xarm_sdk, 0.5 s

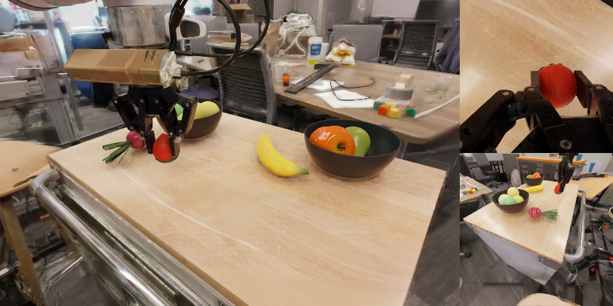R 464 -20 78, 2 -1 -100, -41 91 -1, 40. Camera 207 -385 292, 68 57 -47, 63 -78 -3
arm.set_servo_cartesian([464.3, -20.4, 78.2, -179.3, 0.8, -155.8])
arm.set_gripper_position(386)

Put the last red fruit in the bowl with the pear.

arm.set_servo_cartesian([508.8, -70.7, 90.6, -178.2, 1.4, -148.3])
arm.set_gripper_position(4)
